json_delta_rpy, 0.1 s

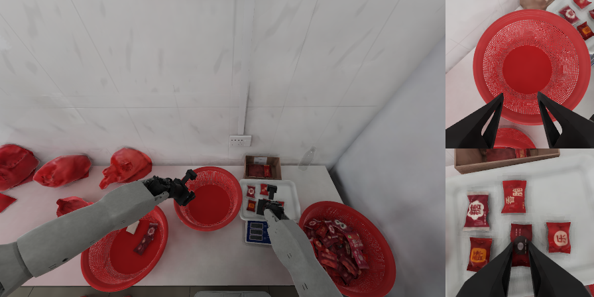R 493 -151 101, 49 -11 -86, -22 -98 0, 27. L 517 218 190, 35 -35 -87, -71 -71 0, 61. Base. Camera 159 61 912, 66 0 -75, 0 -100 0

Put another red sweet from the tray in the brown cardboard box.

{"right": {"position": {"x": -1.7, "y": -2.7, "z": 3.9}, "rotation": {"roll": -0.9, "pitch": 0.8, "yaw": 0.2}, "grip": 0.25}}
